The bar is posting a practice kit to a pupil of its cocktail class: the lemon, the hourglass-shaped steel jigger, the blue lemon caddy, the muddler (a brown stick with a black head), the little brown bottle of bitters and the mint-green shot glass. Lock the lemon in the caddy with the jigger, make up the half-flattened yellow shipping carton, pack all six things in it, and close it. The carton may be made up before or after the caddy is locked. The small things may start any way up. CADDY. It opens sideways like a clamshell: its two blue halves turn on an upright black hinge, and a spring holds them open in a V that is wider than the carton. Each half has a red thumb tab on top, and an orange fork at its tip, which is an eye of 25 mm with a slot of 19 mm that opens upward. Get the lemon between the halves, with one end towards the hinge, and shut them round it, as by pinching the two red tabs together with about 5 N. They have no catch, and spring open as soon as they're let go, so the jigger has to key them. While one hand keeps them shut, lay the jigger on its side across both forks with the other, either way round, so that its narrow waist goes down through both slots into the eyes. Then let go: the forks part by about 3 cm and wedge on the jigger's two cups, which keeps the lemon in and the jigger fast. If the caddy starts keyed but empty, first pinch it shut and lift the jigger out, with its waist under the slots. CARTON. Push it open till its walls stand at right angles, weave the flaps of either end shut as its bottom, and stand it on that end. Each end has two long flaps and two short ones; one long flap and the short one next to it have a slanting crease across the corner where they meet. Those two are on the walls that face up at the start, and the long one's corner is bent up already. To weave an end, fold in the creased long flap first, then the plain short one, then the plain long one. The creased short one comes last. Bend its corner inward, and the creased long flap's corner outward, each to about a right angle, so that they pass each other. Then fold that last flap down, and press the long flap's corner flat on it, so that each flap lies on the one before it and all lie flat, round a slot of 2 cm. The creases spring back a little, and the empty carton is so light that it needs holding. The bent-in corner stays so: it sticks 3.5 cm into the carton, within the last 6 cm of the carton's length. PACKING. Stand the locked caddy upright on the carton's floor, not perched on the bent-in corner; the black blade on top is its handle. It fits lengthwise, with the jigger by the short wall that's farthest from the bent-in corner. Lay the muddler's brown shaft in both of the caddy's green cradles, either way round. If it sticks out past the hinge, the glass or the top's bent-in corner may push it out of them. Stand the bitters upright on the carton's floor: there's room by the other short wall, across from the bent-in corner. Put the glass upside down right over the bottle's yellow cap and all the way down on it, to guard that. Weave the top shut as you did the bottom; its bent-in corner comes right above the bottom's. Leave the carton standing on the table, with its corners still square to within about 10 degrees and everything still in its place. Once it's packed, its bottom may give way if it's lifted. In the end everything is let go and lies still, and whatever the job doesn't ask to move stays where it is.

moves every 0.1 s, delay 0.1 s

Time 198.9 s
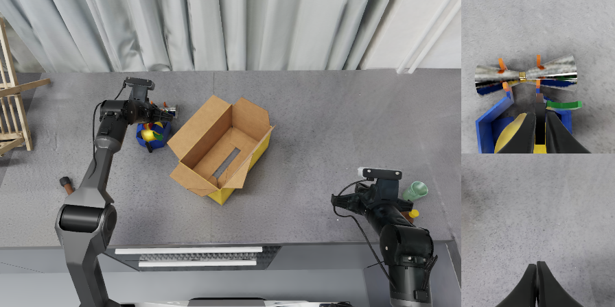C562 R577671318505570571600500492000 L443695388512581557598500478007

R503516504493501500500 L498506500
R503516504493501500500 L498505500
R502516504493500501500 L498505500
R503516504493500501500 L498506500
R503516504493500501500 L498505500
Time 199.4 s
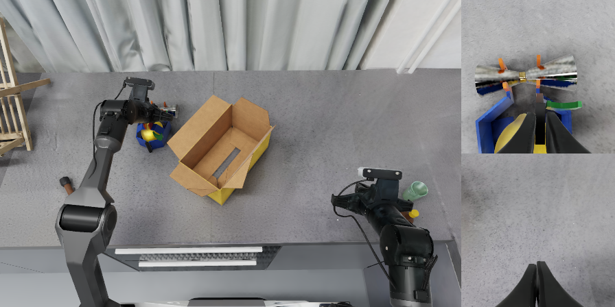C562 R577671317505570571600500492000 L443695388512581557598500478007

R502516504493500501500 L498505500
R502516504493501500500 L498505500
R503516504493501500500 L498505499
R502516504493501501500 L498505499
R503516504493500501500 L498505499
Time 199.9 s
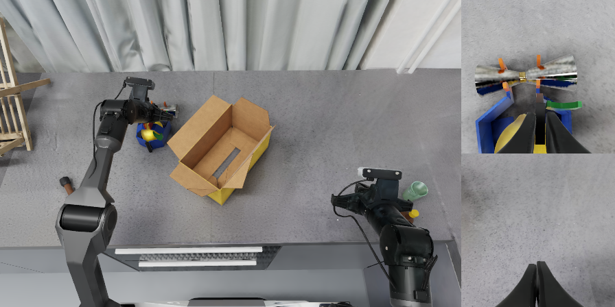C562 R576671318505570571600500492000 L443695388512581557598500478007

R503516504493500500500 L498505499
R503516504493500500500 L498505499
R503516504493500500500 L498505499
R502516504493500501500 L498505499
R502516504493500501500 L498505499
R503516504493500501500 L498505499
R503516504493501501500 L498505499
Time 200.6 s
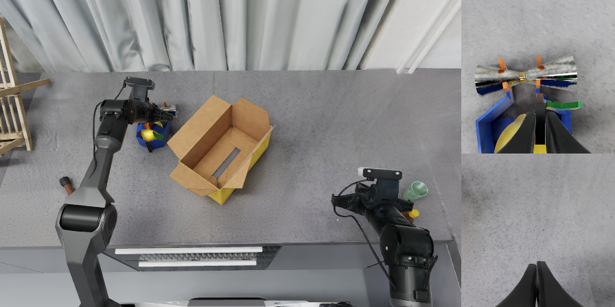C562 R577671317505570571600500492000 L443695388512582557598500478007

R503516504493501500500 L498505499
R503516504493501501500 L498505499
R502516504493500501500 L499504499
R502516504493500500500 L500504499
R503516504493500500500 L499504499
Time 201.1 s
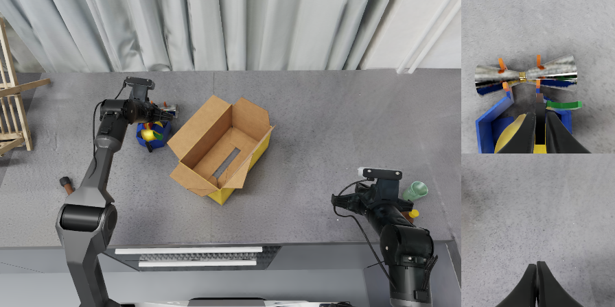C562 R577671318505570571600500492000 L443695388512582556598500478007

R503516504493501500500 L499504499
R503516504493500501500 L499504499
R502516504493500501500 L499504499
R503516504493501501500 L499504499
R502516504493501501500 L499504499
R502516504493500501500 L500504499
R502516504493500501500 L499492498
R502516504493500501500 L499481498500500500494
R503516504493500500500 L503458495504501499494
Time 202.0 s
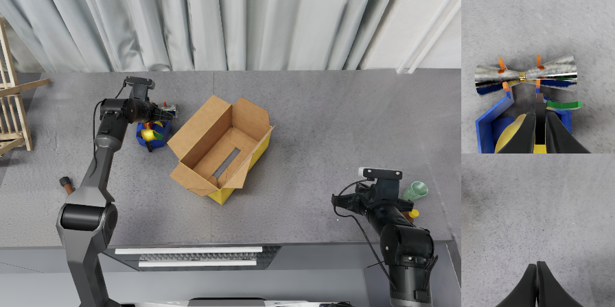C562 R577671317505570571600500492000 L443695388512583555598501478007

R503516504493500500500 L507436493509502498494
R503516504493500500500 L515414492517504497494
R502516504493500501500 L522394492526506495494
R502516504493500501500 L529381490532507493494
R502515504494501501500 L534377488534509492494
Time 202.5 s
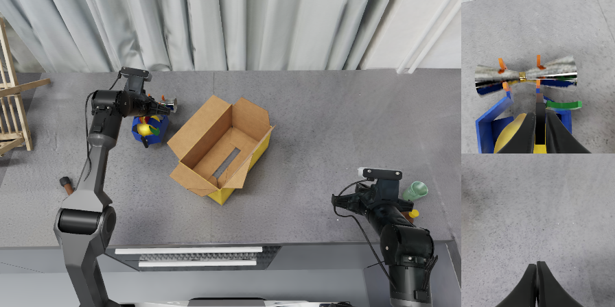C562 R577671317505570571600500493000 L446677384514578561597502475007

R502515505494501501500 L544385482533511491494
R502515505494501501500 L551393475531513492494
R502515505494500501500 L565417464523517493494
R502514505494500501500 L575439456516520494494
R502514505494500501500 L578462452509522495494
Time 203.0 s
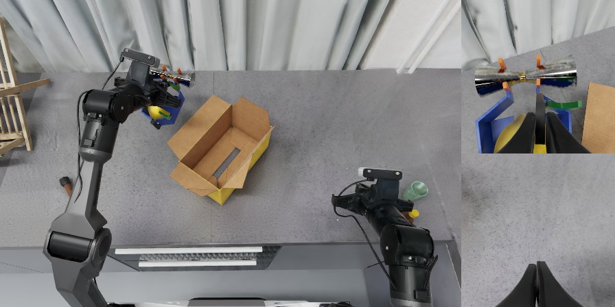C562 R577671317505570571600500492000 L463652377528562573592505461007

R502514504494501500500 L577479450504522496494
R502514504494501501500 L564493456501518498494
R501514504494500501500 L553500462500515499494
R502514504494500501500 L541502470500512499494
R502514504494501501500 L533501476501510499494
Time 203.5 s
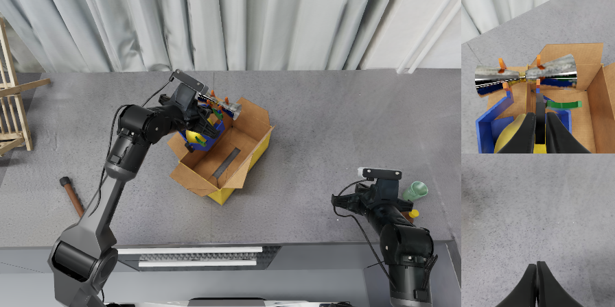C562 R577671317505571571600500492000 L489658359543569558579502438007

R503514504494501500500 L527497481502508498494
R502514504494501501500 L524494483502507497494
R502514504494500501500 L518487489504504496494
R502514504494500500500 L513481494506503495494
R502514504494500501500 L509478498507501494494
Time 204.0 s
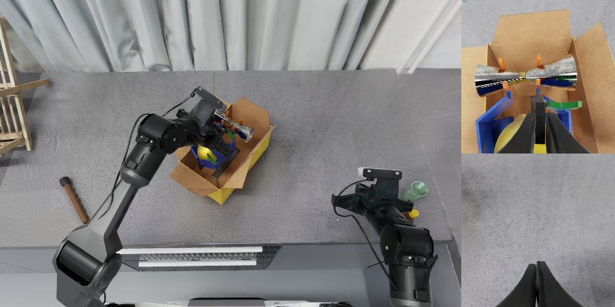C562 R577671317505571571600500492000 L496666352545575548573501431007

R502514504494500501500 L507476500507501494494
R502514504494500501500 L507475500507501494494
R502514504494501501500 L508474500508501494494
R502514504494501501500 L508474501508501494494
R502514504494501501500 L508474501508501494494
R501514505494500501500 L508474500508501493494
R501514505494500501500 L508474500508501493494
R501514504494500501500 L508474500508501494494
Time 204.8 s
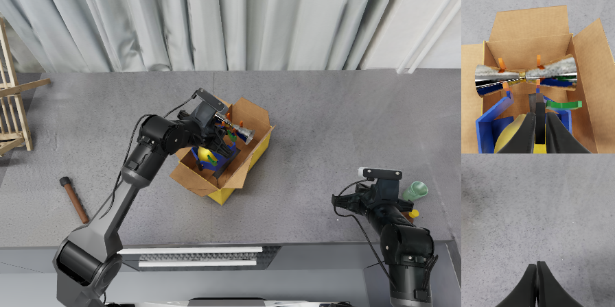C562 R577671317505571571600500492000 L496667351544576548573501431007

R502514504494501501500 L508472500508501493494
R502514504494501501500 L508472501508501493494
R501514504494500501500 L508472501508501493494
R501514504494500501500 L508472500508501493494
R501514504494500501500 L508472501508501493494
R502514504494500501500 L508472501508501493494
R502514504494501501500 L508472500508501493494
R502514504494501500500 L508472500508501493494
R502514504494501501500 L508472500508501493494
R502514504494500501500 L508472501508501493494
R502514504494500500500 L508472501508501493494
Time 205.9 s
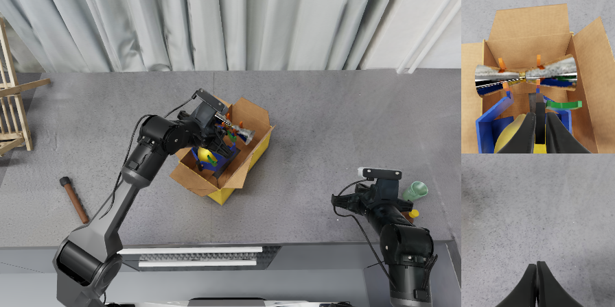C562 R577671317505571571600500492000 L496667352544576548573501431007

R502514504494500500500 L507474500507501494494
R502514504494500501500 L507476500507501494494
R502514504494500501500 L507476500507501494494
R502514504494500501500 L507477499506501495494
R502514504494501501500 L507478499506501495494
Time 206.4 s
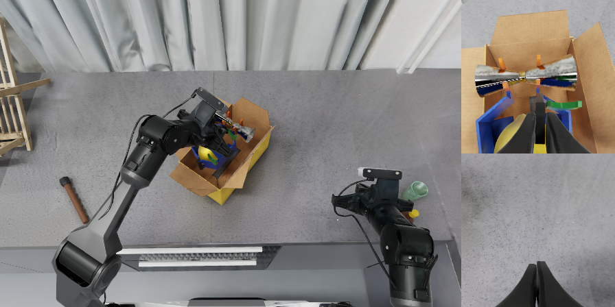C562 R577671317506571570600500493000 L496665352545575549573501432007

R502514504494501501500 L507478499506501495494
R502514504494501501500 L506479499506501495494
R501514505494500501500 L506479500506501495494
R501513504494500501500 L506479500506501495494
R501514504494500501500 L509463498510502492494
R501514505494501501500 L513448496514502488494
R502513505495501501500 L512450496513502489494
R501513505495500501500 L511458497511502490494
R502513505495500500500 L511477500506502493494
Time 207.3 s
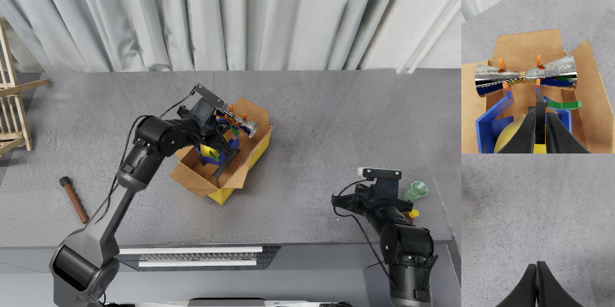C562 R577671317505571570600500493000 L498659351548570553572502431007

R502513505495501501500 L512491504504501496494
R502513505495501501500 L513499507502501497494
R502513505495501501500 L514504509501501498494
R502513505495500500500 L513506510501500498494
R502513505495500500500 L513506509501500498494
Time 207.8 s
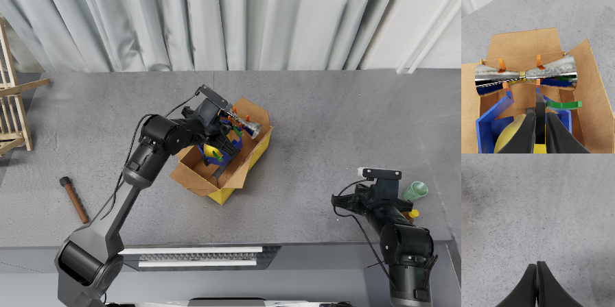C562 R577671317505571570600500492000 L500663353548572550572501430007

R502513505495500500500 L512505509501500498494
R502513505495501501500 L512504509502500498494
R502513505495501501500 L512503509502500498494
R502511504495501501500 L512503509502500498494
R502509503496500500500 L511499508502500498494
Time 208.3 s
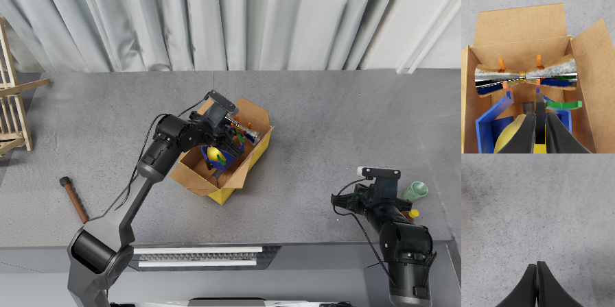C562 R577673318505572569600500492000 L503675356544577545571500430007

R502509503496500500500 L510495507503500497494
R502508502497500500500 L509492505504500497494
R502508502497501500500 L508491504504500497494
R502508502497500500500 L508491504504500497494
R501507503497500500500 L509492505503500497494
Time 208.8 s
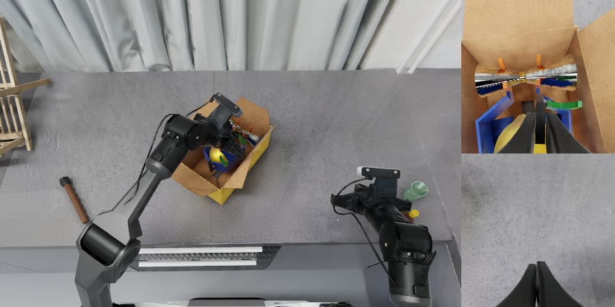C562 R577673318505572569600500492000 L504680357543579543571500430007

R501507503497500500500 L509492505503500497494
R501507503497501501500 L509492505503500497494
R501507503497501501500 L508492504504501497494
R501507503497500500500 L508491504505501496494
R502507503497500500500 L509491505505500496494
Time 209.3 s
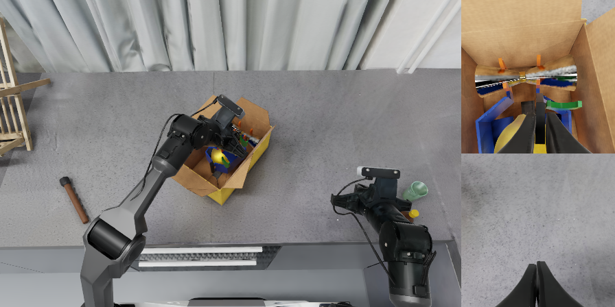C562 R577673318505572569600500492000 L505685359541581542572499430007

R501507503497500500500 L509492505505500496494
R502507503497500500500 L509495504504501496494
R501507503497500500500 L508496503504501496494
R501507503497500500500 L508496503505501496494
R501507503497500500500 L508495502505500496494
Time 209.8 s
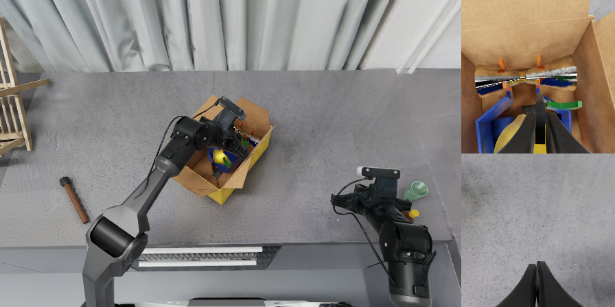C562 R577673318505572569600500492000 L505689360541581542572500430007

R501507503497500500500 L507495502503500497494
R501507503497500500500 L506494501502500497494
R501506502 L504493500502500498494
R501504501 L504489500503500497494
R501502500 L503490499503500497494
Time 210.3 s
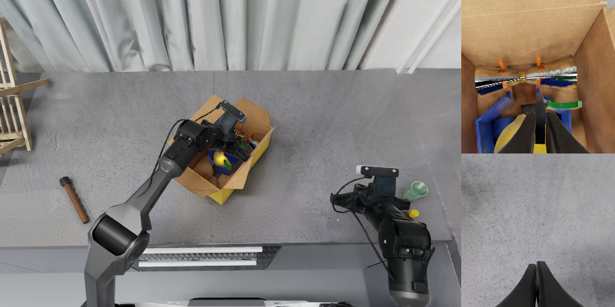C562 R577674318505574568600500492000 L506693361540582541572499431007

L503492499502500498494
L502495500
L502496499501500499494
L502496499
L502495499
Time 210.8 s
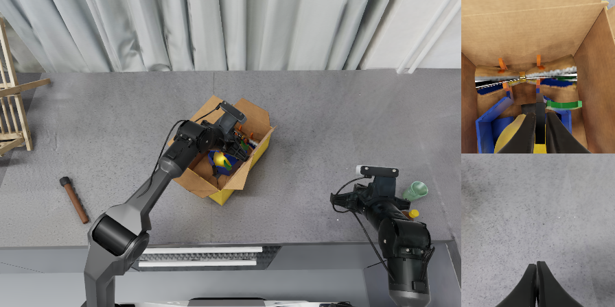C562 R577674318505574567600500492000 L506694361540582541572499431007

L502495499
L502495499
L502495499
L502495499
L502496499
L501496499
L502496499
L502496499
L501496500
L501496500
L502496499
L502496499
L501496499
L502496499
L502496500
L501496500
L502496499
L502496500
L502496499
L502496499
L501496499
L502496499
L502496499
L501498499
L501499499500501500494
L501499499500501500516
L501499499500500499516
L501499499500500499511
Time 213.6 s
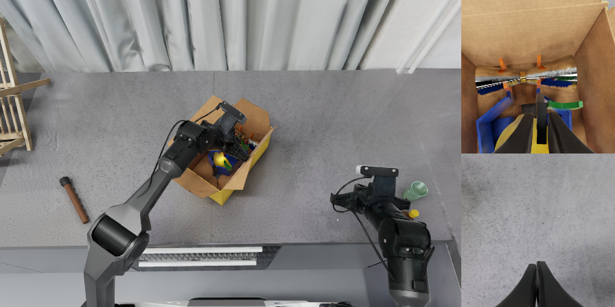C562 R577675318505574567600500492000 L506694361541581542572499431015

hold
L501500498
L501500498
L501500498
L501500498
L499484497500500499500
L498467497501500498500
L482453491501494498500
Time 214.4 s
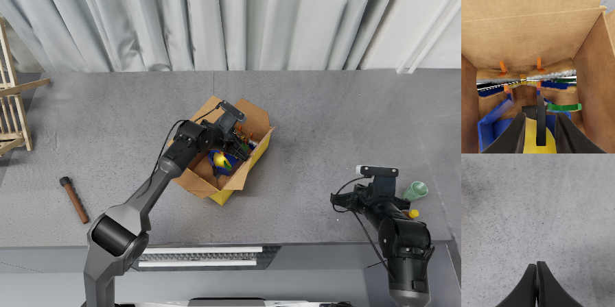C562 R577675318505574567600500492000 L506690361541581542572500430021

L466447487501488499500
L444455482500479500527
L428466479499474501527
L417481477497470502513
L413491477497470503500
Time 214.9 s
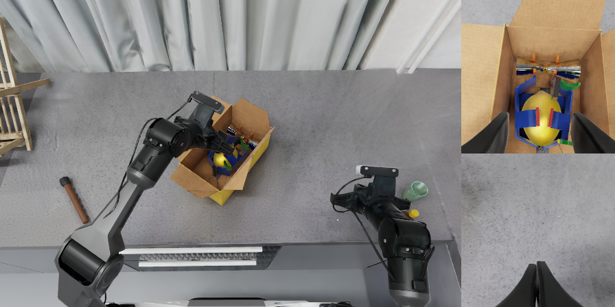C562 R577675318505574567600500492000 L487669351532578553587498451047

L412502476496470504500
L411510476495471504500
L410514476495470504500
L409516476496469504500
L409518475497468505500
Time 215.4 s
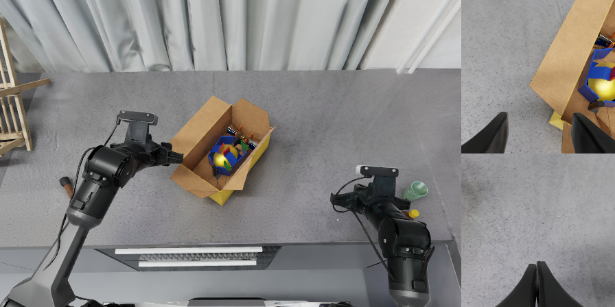C562 R577675318505574567600500492000 L455666339511579560599497486047

L409519475497467504500
L412532476496468505500
L415545477494470505500
L426562480491475505500
L435572482489480504500
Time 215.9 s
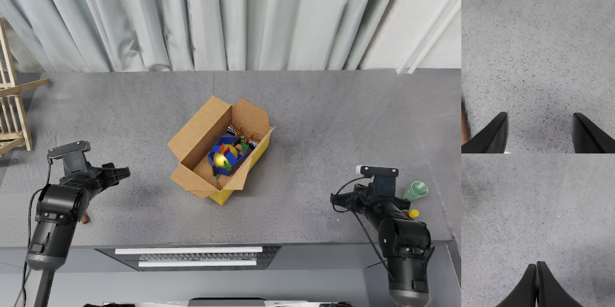C562 R577675318505574567600500492000 L418675324483579558594496533047

L445571485489484503500
L452566486490486502500
L460556488491488501500
L465550488491490501500
L470544490491491500500
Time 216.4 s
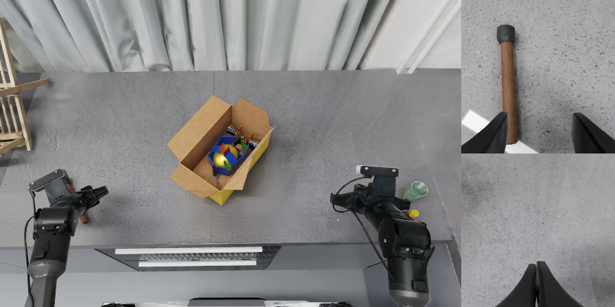C562 R577675318505574567600500492000 L401695317472582549585498552047

L474542491491492499500
L482534494491495499500
L489527496491498500500
L493522498491500500500
L494521498491500500500
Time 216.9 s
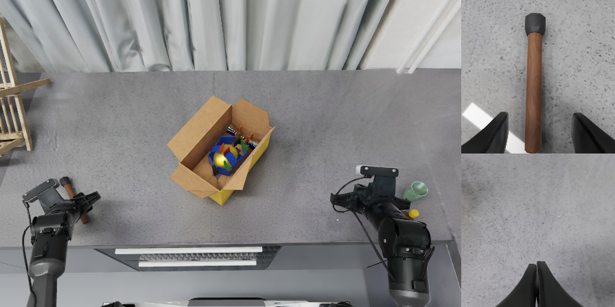C562 R577675318505574567600500492000 L396700315469583547582497558047

L494521498491500500500
L495520498491500500500
L495520498491500500500
L495520498491500500500
L495520497491500500500
L494520497491500500500
L495516497493500500500
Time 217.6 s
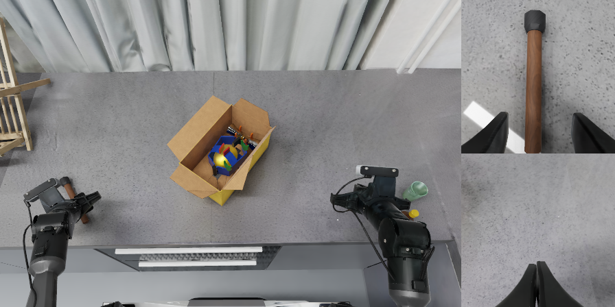C562 R577675318505574567600500492000 L395702315470584546582498557047

L496515498493500500500
L496514498494500500500
L496514498494500500500
L496514498494500500500
L497514498494500500500
L497514498494500500500
L497514498494500500500
L496514497494500500500
L496514498494500500500
L497511498495500500500
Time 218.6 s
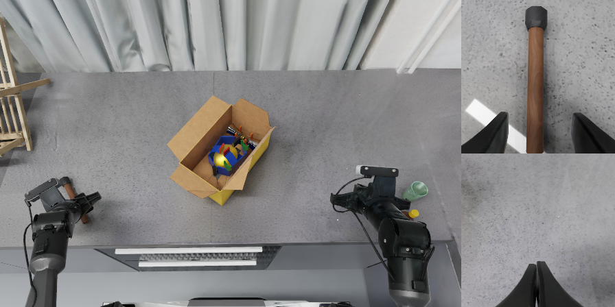C562 R577675318505574567600500492000 L395703315470585544582499557047

L497509498496500500500
L497509498496500501500
L498509498496500501500
L498509498496500500500
L497509498496500500500
L497509498496500500500
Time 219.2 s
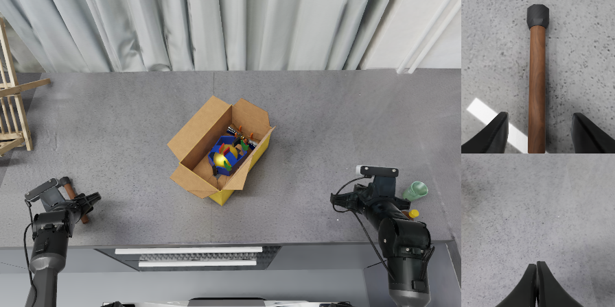C562 R577675318505574567600500492000 L395703315470585544582499558047

L494519501495500500500
L491527503494500501500
L492526502495500501500
L492524503496500501500
L492522504496499500500
L492522504496499500500
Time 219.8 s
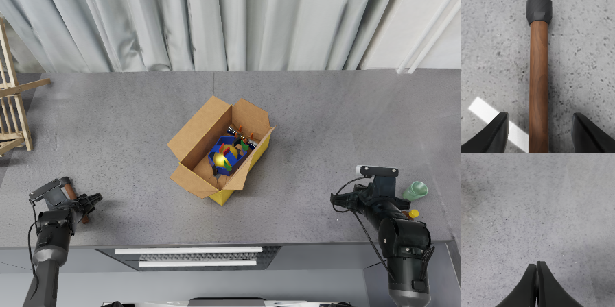C562 R577675318505574567600500492000 L393709317470585542582501557047

L493521502496500500500
L494518501497500501500
L495517500497500501500
L495515500497500500500
L495514499496500500500
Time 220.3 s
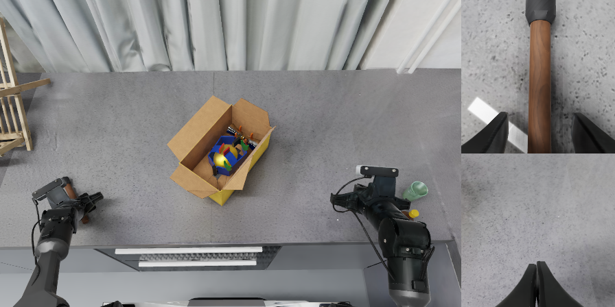C562 R577675318505574567600500492000 L391714319470585542582501558047

L495515499496500500500
L497514499496500500500
L497511498497500500491
L498509497497500500491
L498509496496500500482
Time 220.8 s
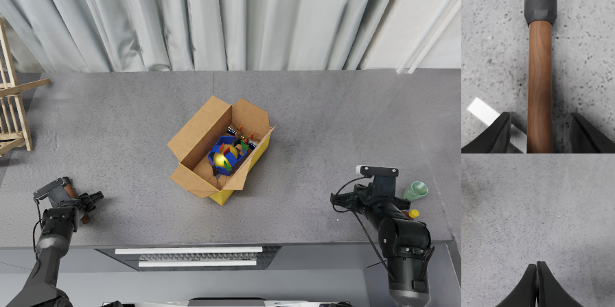C562 R577675318505574567600500492000 L391716320470585542582501558041

L498509496496500500482
L498509496496500500482
L498509495496500500484
L498509495496500500487
L498509495496500500488
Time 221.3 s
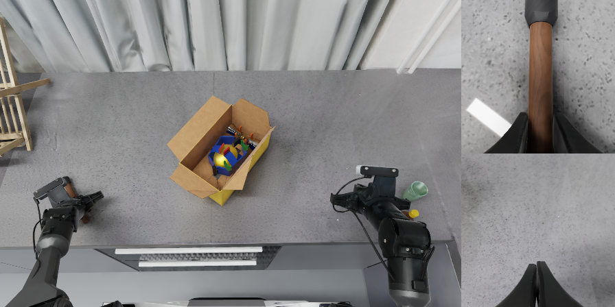C562 R577675318505574567600500492000 L390716320470585543582500557018

L498509495496499500492
L498509495496499500492
L498509495496500500492
L498509495496500500490
L498509495496500500490
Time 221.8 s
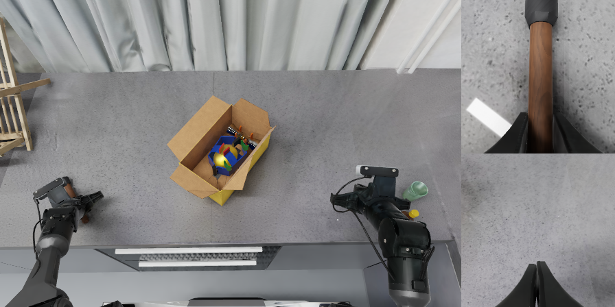C562 R577675318505574567600500492000 L390716320470585543581500558018

L499509495496500500490
L499509495496500500490
L499509495496500500490
L498509495496500500490
L498509495496500500490
L499508495496500500490
L499508495496500500490
L499509495496500500490
L499508495496500500490
L498508495496500500490
L498508495496500500490
L499508495496500500490
L499508495496500500490
L499508495496500500490
L499508495496500500490
L499508495496500500490
L499508495496500500490
L499492496497501500490
L500476497497501501490
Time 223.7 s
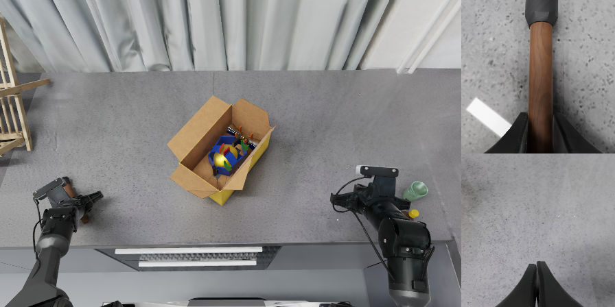C562 R577675318505574567600500492000 L390716320469585542582501558017

L512455502499504501490
L525436509504506500490
L540426516507510499490
L550424517508513498490
L555425517508514497490
